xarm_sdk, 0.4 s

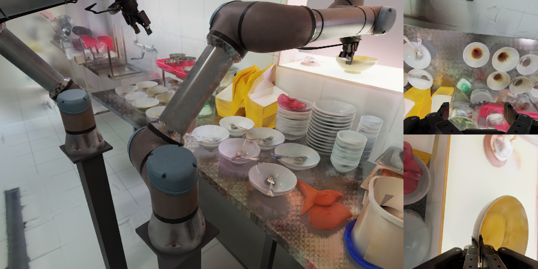R 909 -353 378, 53 -2 -85, 84 -5 53, 3. L 379 365 470, 48 0 -88, -3 100 -1, 88. Camera -281 -689 598, 61 63 -47, 72 -70 0
right.set_servo_cartesian([908.7, -353.2, 378.3, 147.7, -0.2, 87.0])
right.set_gripper_position(33)
left.set_servo_cartesian([378.7, 364.9, 470.5, -179.2, 28.6, -178.2])
left.set_gripper_position(850)

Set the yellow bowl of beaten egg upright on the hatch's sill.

right.set_servo_cartesian([907.9, -352.5, 364.2, 147.7, -0.2, 86.9])
right.set_gripper_position(0)
